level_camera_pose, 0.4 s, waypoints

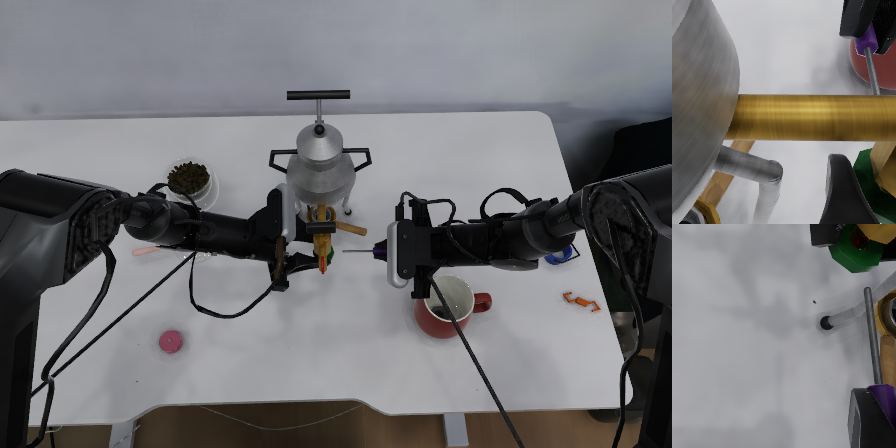R 80 721 358, -65 70 29, -1 -39 92, 11. L -18 726 359, 88 48 7, 8 -1 -100, 33. Camera 850, 1 87 49, 100 -1 0
R520680339435570529499461592011 L495682340588548507508499400033

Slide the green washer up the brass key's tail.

R519680339435570529499461592000 L495679339587549507508500400000
